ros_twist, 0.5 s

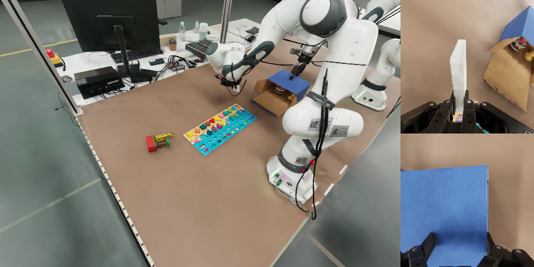R 366 -85 117, -1 23 -97, 4 -97 -23, 80. L 528 331 112, -8 -62 -78, -76 -47 45, 14. Camera -58 1153 752, 48 -46 -75, -63 -77 8

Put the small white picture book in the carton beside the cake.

right_twist: {linear: {x: 0.000, y: 0.000, z: 0.000}, angular: {x: 0.00, y: 0.00, z: 0.00}}
right_gripper: {position: 0.080}
left_twist: {linear: {x: -0.210, y: -0.128, z: -0.003}, angular: {x: -0.31, y: -0.53, z: -0.38}}
left_gripper: {position: 0.000}
